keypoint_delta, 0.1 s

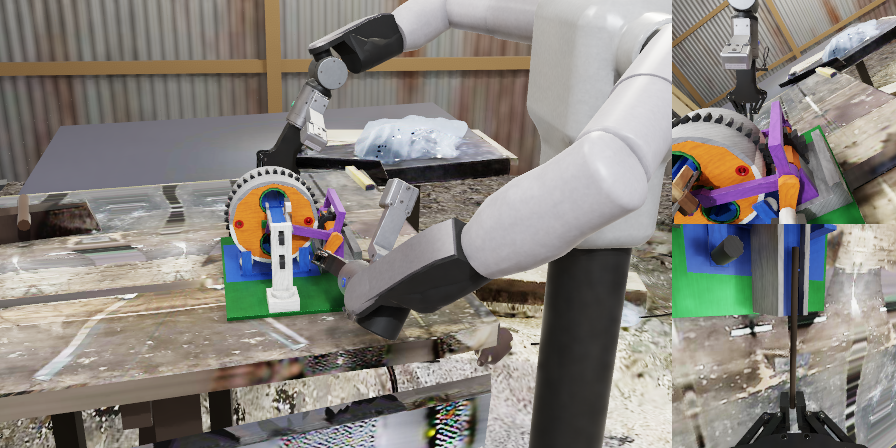R -139 461 1379, -49 85 -21, -84 -52 -15, 5. L -11 486 1106, -29 21 94, 86 49 15, 16. Camera 531, 0 36 93, 100 0 0

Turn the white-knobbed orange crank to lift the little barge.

R499499500496496500505502502 L500500500487492497514508503
